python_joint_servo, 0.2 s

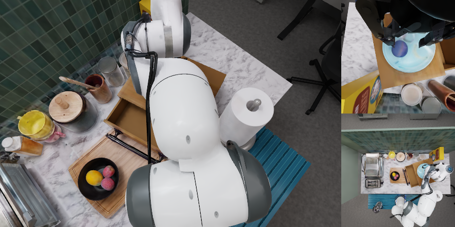R joints -28 26 -11 -90 4 117 -43, 544 -416 210, 1 -3 -100, -8 100 -3, 85. Camera 207 -92 938, 26 -24 -94, -71 -70 -1
arm.servo_j([-0.488, 0.449, -0.191, -1.572, 0.074, 2.049, -0.747])
arm.gripper.move(0.085)

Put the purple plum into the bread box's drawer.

arm.servo_j([-0.521, 0.510, -0.190, -1.470, 0.094, 1.988, -0.789])
